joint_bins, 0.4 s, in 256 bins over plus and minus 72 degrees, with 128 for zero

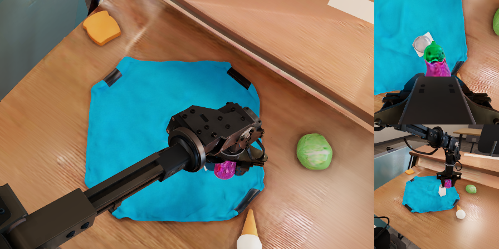R joints -12 7 14 0 67 -41, 315 -65 110, 1 -2 -100, 48 -87 2, 33. Camera 124 -149 754, 29 24 -93, 63 -77 0

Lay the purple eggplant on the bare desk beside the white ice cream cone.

105 150 93 128 140 112 0
